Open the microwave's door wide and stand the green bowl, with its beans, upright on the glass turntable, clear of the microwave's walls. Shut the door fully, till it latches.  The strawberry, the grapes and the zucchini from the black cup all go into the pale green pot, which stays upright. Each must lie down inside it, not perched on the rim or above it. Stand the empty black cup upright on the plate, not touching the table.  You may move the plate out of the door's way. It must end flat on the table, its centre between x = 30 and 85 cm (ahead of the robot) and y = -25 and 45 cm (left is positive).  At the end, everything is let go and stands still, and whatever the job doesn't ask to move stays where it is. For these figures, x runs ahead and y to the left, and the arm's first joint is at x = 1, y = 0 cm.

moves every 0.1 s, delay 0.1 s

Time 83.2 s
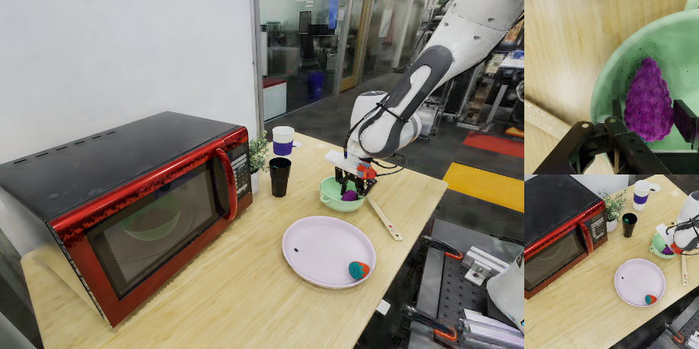C532 R573634424500600499436501577052e618479367

hold
hold
hold
hold
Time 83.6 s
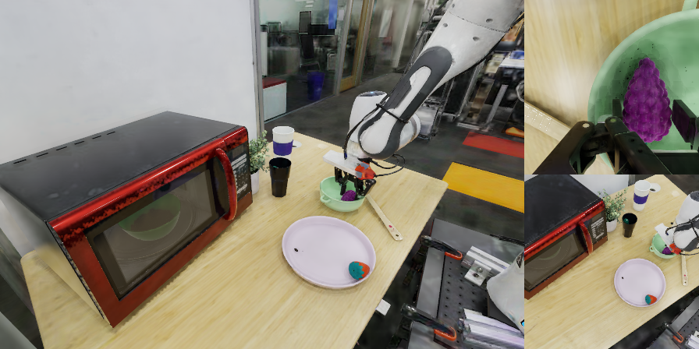C532 R573634424501600500436501577051e617479367

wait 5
R500485499
R500470499
R500448499500500500508
R502430496499500500508
R497421497496501504516
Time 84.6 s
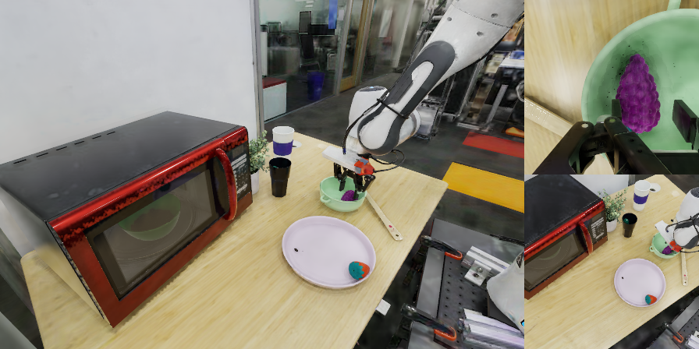C532 R572626426500600501437499578060e620476363

R492420498494501508509
R482438501490502514512
R474458505487503519500
R468478508485503522507
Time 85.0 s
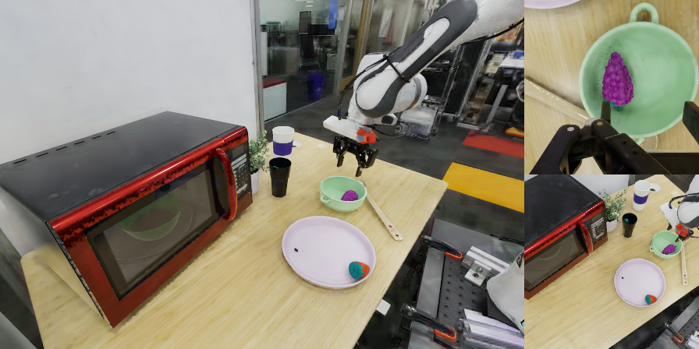C532 R567606429490599496440497580073e624471354

R464492511484503523500
R461499514483503524505
R457503516483503525500
R455503517483503526500
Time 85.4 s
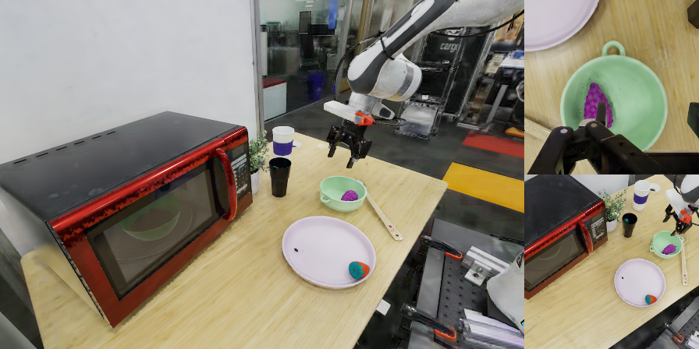C532 R558604432469594484446496584079e624473359

R453502519483504527500
R452500519484504527500
R452499520484504528500
R454498520485504527506
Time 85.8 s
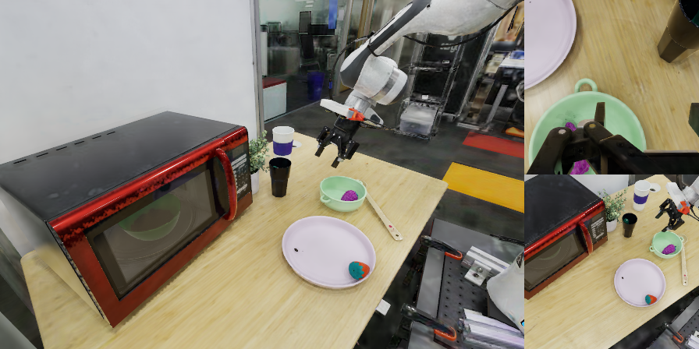C532 R548606436450583474451498587079e622479369

R458496518487503525506
R464495517489503522505
R472493512493502517500
R476491510494501515500
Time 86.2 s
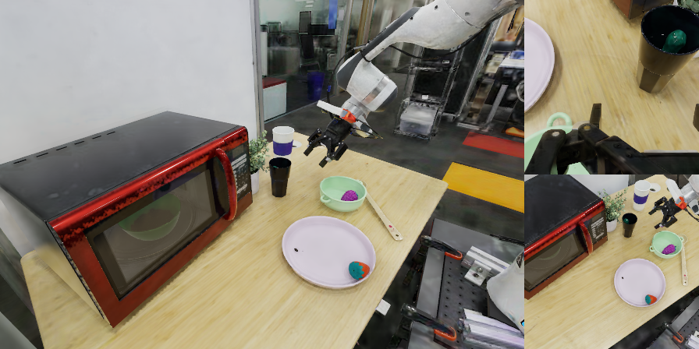C532 R538608441434568467456500590085e622486380

R478490507495501514500
R479489506495501514500
R481489506495502513500
R483490506496502513500
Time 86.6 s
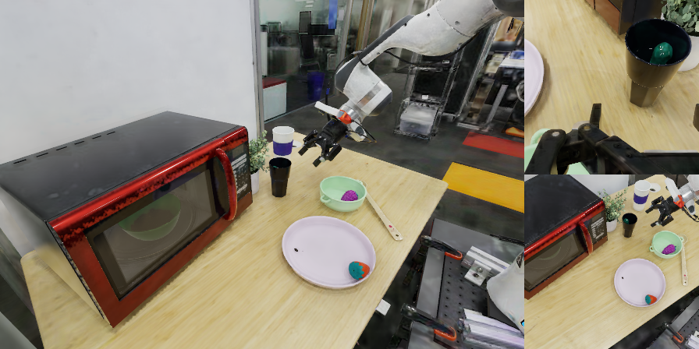C532 R534608443430562466457501590085e622490384

R484490506496501512500
R485490506496501512500
R486489505496501511500
R489489504497501510500
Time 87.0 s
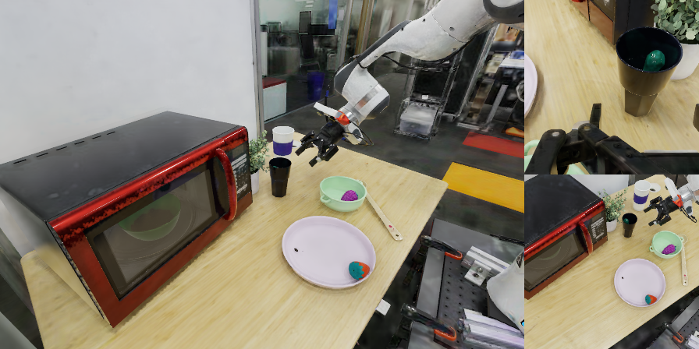C532 R531608444425556464458502591085e622493387

R491489503498501508500
R493488502499501507500e500501501
R493488501500500507500
R494488501500500507500
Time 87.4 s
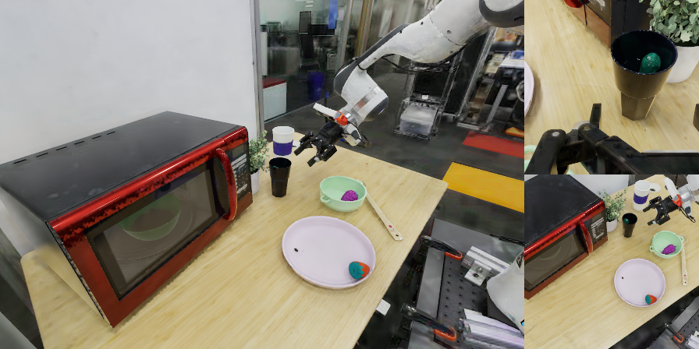C532 R530608445424554464459502591085e622494389

R496491501500500505500
R499495501
R500498500
hold
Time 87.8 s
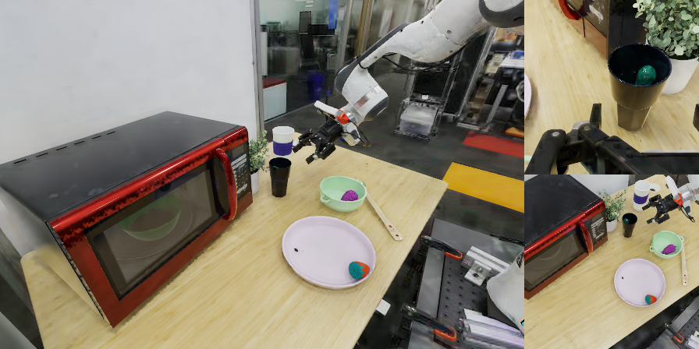C532 R529606445421550464459500591085e622494389

hold
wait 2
R492506495
R483512491
R473518487
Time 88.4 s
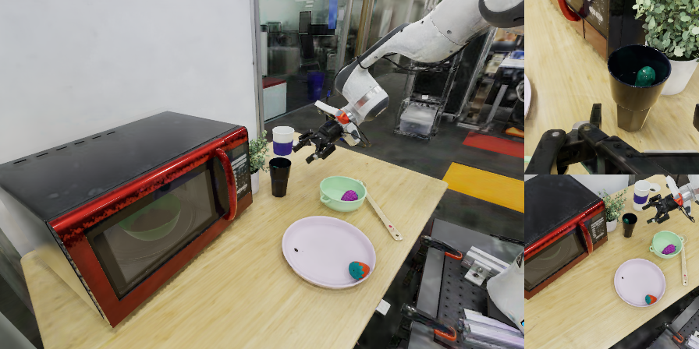C532 R528606445421550464459500591085e622494389

R468523486
R468524489
R476518495
R480515499
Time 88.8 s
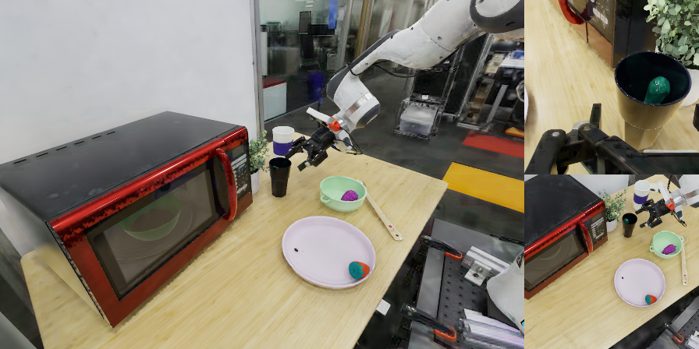C532 R521610439421549462457501590085e619497390

R483513501
R484512502
R485511501
R486511501
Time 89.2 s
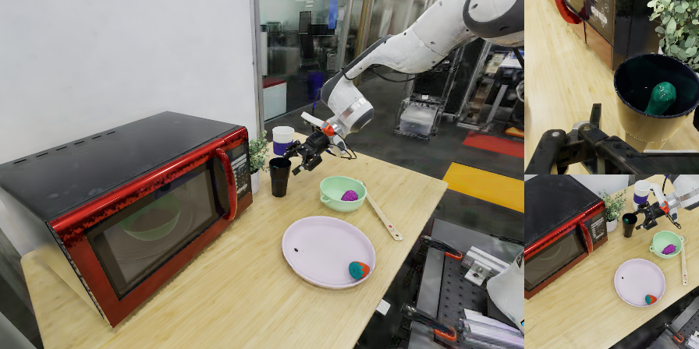C532 R516613438421549462457501590085e616499391

R487510501
R488509501
R488509501
R488509501
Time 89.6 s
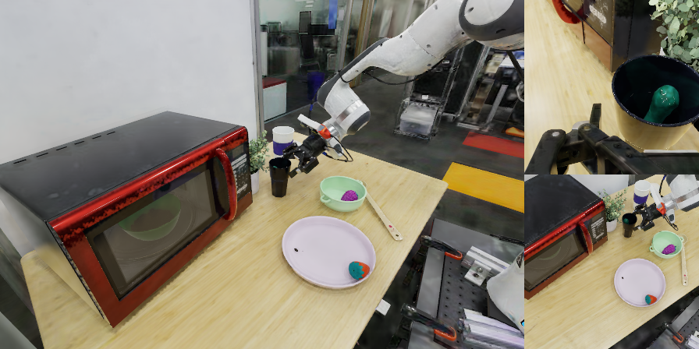C532 R514615437421549462457501590085e615500391

R490508502
R493507503
R495505504
R496505504
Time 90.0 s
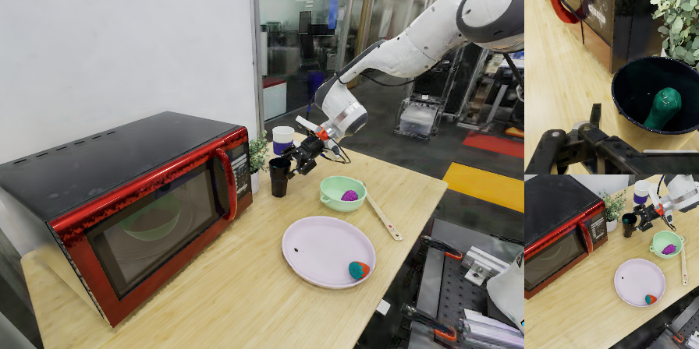C532 R512616436421549463458501591085e614501391

R496503503
R497502501
hold
hold
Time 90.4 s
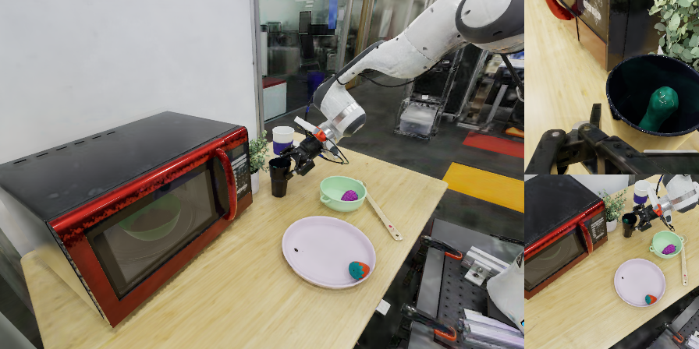C532 R511617437421550464458500591085e614501392

hold
R501500500500500500460
R501500500500500500460
R501500500500500500460
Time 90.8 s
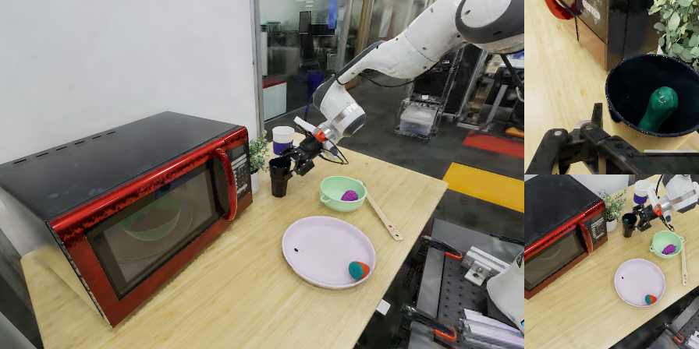C532 R511617437421550464459500591073e614501392

R501500500500500500460
R501500500500500500460
R501500500500500500460
R501500500500500500460
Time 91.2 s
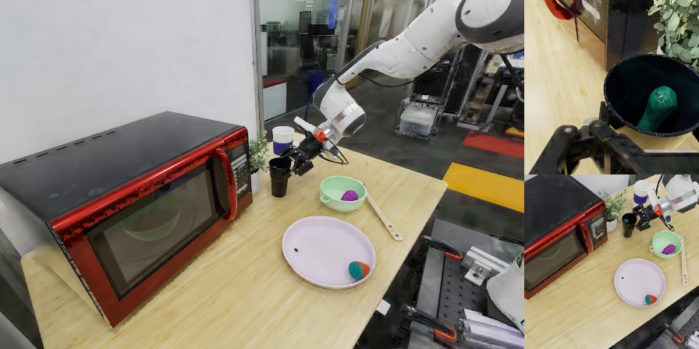C532 R511617437421550464459500591072e614501392

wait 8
R501486500
R502472500
R516454501
R531438500500500498490
R550431496502498492490
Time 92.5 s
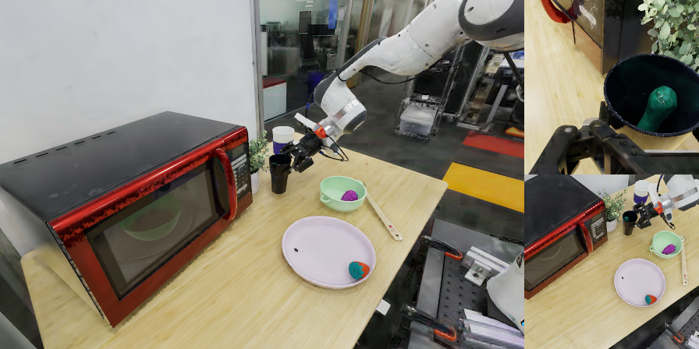C532 R512612439421550466459498591072e615499390

R546447491501498491490
R554450486503496485490
R556457481506495480490
R562458481508495475490
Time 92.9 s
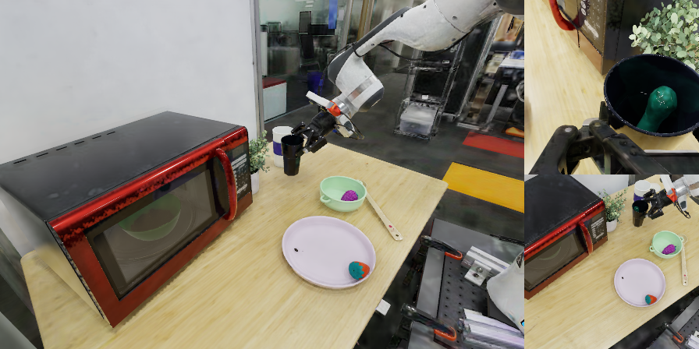C532 R525596443426559468458495590072e621486379

R562462482509495474490
R561466483509496474490
R549475482507497479490
R549486483508498478490
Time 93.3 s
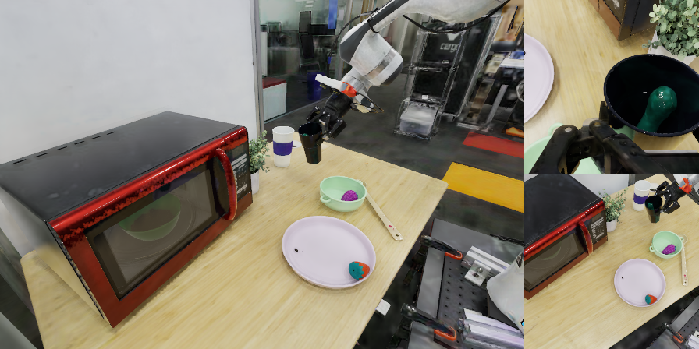C532 R540586443441576473453495588072e624477367

R552494485508497477490
R544498488507498480490
R544504491509499480490
R545509493510499479490
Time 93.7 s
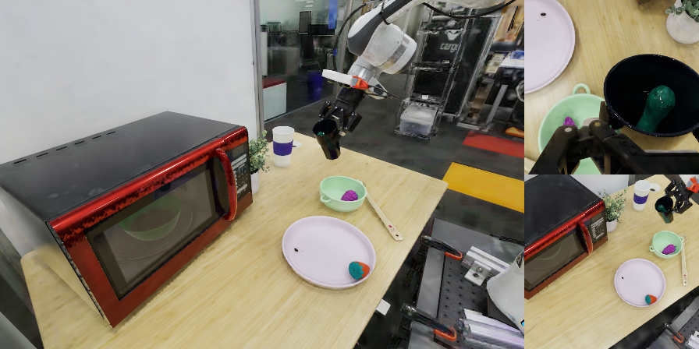C532 R552585441456587477449497586072e626473360

R541510493510499481490
R541514493510499481490
R543518494511499481490
R541518495510499481490
